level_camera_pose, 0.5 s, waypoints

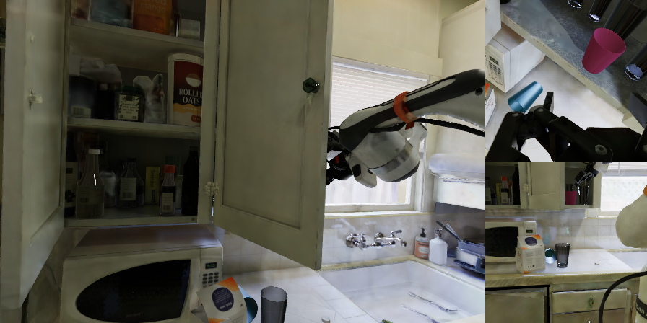R 219 89 764, -53 56 64, 60 -29 75, 88. Camera 746, 0 1 100, 100 -4 0
R555522441447556564560471575088

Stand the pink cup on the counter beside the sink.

R549526458448549569577492564088
